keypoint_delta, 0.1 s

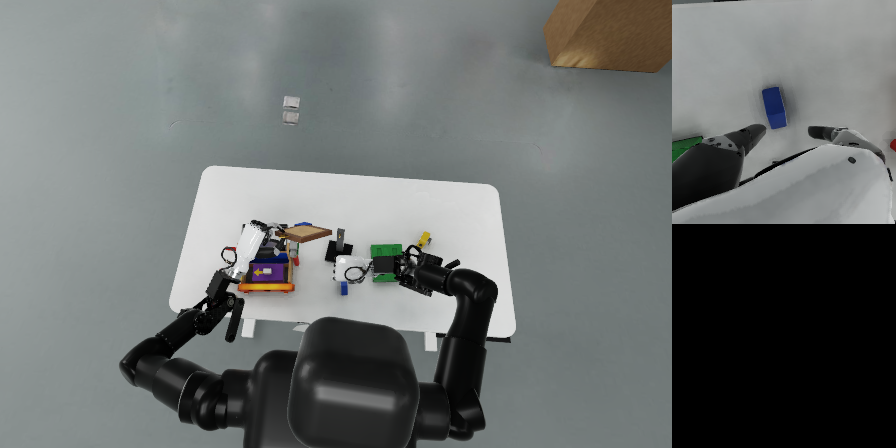R 42 1165 310, -12 98 -14, -98 -10 16, 36, tips -19 114 202, -19 174 220, -32 110 174, -53 115 167, -72 125 156. L -137 953 390, 94 19 28, -8 -69 72, 13, tips 30 117 189, 33 168 199, 39 126 148, 60 131 142, 82 134 135. Camera 1247, 1 91 41, 100 -1 0

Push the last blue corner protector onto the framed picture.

R496526485522503536506506512t500501500r500500500 L501508496500509492499491510t500500500i500500500m500500500r500500500
